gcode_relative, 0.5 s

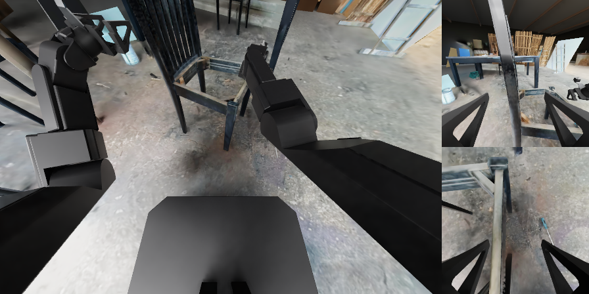R 816 -152 453, 52 -23 -82, -40 -92 0, 90. L 716 333 671, 91 -39 14, -39 -92 0, 99. Base. Camera 218 23 808, 50 -2 -86, 0 -100 2

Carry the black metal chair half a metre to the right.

T1 G91 G1 X0.0 Y0.0 Z0.0 A0.0 B0.0 C0.0 S89.7
M100 (base) 24.2 -4.0 0.3
